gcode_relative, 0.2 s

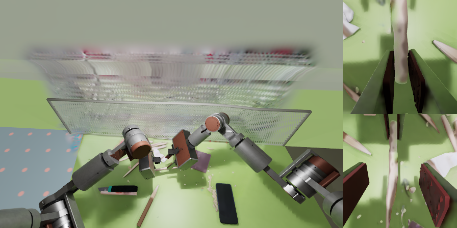R 445 16 112, -9 57 -82, 99 17 1, 48. L 428 94 70, 3 -17 -99, -98 -18 0, 12. Base. Camera 61 -1 814, 71 1 -71, 1 -100 -1

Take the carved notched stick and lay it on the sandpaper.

T1 G91 G1 X0.0 Y0.0 Z0.0 A0.0 B0.0 C0.0 S47.5
T2 G91 G1 X-0.1 Y-2.8 Z0.6 A0.0 B0.0 C-0.6 S0.0
M100 (base) 0.0 0.0 -0.1
